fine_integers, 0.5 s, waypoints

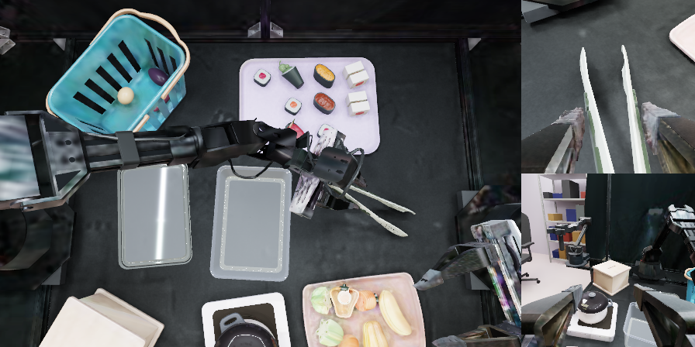R -84 -189 299, -29 96 -1, 96 29 3, 55. L 73 -157 106, -36 -84 -41, -92 40 -2, 32. Camera -4 -1 707, 18 1 -98, 1 -100 -1
-8353,-18890,29918,-9758,-13570,-10132,5520,7318,-15707,10573,11222,-17417,7516,3174

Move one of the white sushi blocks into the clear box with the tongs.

-10812,-19694,29956,-9027,-13797,-9423,5520,8827,-12770,15353,13329,-20001,5722,3122
